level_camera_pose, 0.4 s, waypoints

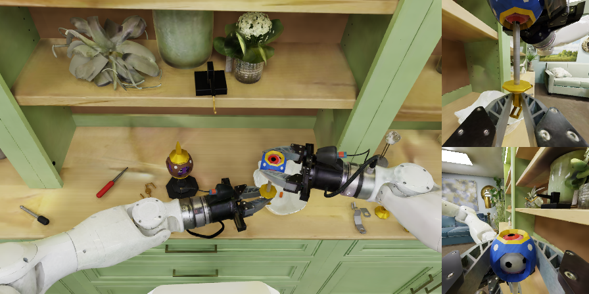R 119 613 470, -97 -1 23, 23 0 97, 54. L 132 746 467, 96 1 27, 27 -1 -96, 14. Camera 909, 2 76 65, 100 -2 0
R530653367403499523523500597054 L533687367596501527527499404014

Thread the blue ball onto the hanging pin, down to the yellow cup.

R530657368403500524524500597048 L533687367596502527527499404000
